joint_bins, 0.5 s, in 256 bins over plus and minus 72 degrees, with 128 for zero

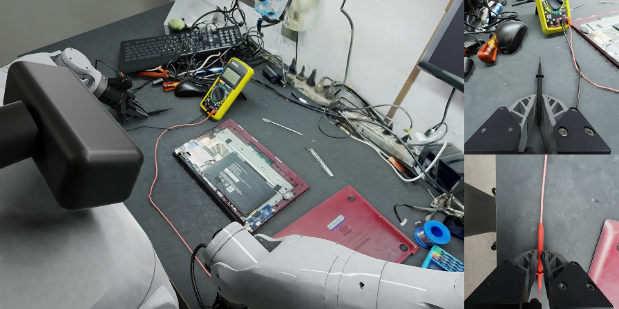R joints 1 -62 -41 -134 92 52 -27, 164 -63 14, -1 5 -100, 100 7 -1, 8. L joints 132 -24 -117 -68 -37 7 -52, 307 574 13, 57 -26 -78, -41 -91 1, 8. Camera 52 -185 713, 40 49 -77, 77 -64 0

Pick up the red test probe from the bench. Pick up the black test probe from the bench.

128 128 128 128 128 128 128 0 128 128 128 128 128 128 128 0
